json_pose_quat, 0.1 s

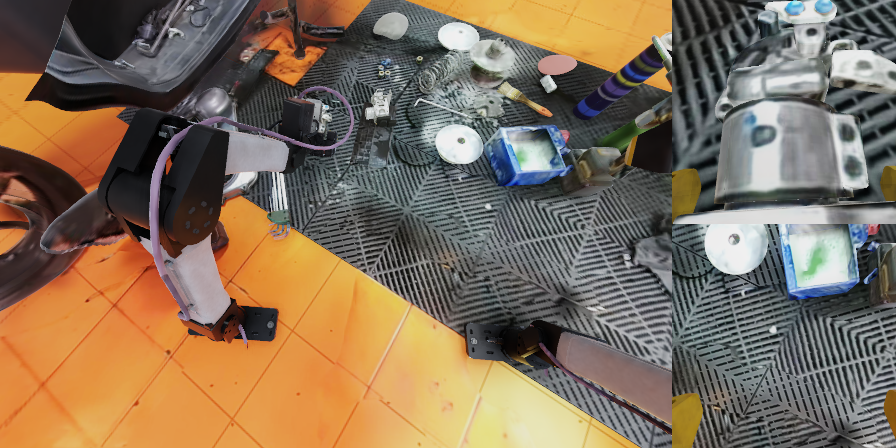R 275 -354 315, 44 2 -90, 2 -100 -2, 94. L 513 176 30, 75 -9 -66, -13 -99 -2, 93. Camera 75 63 574, 30 5 -95, 7 -100 -3
{"right": {"position": [0.275, -0.354, 0.315], "rotation": [0.011, -0.974, -0.005, -0.227], "gripper": 0.094}, "left": {"position": [0.513, 0.176, 0.030], "rotation": [0.021, 0.908, -0.064, 0.412], "gripper": 0.093}}

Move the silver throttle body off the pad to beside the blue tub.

{"left": {"position": [0.515, 0.175, 0.032], "rotation": [0.023, 0.903, -0.059, 0.424], "gripper": 0.094}}
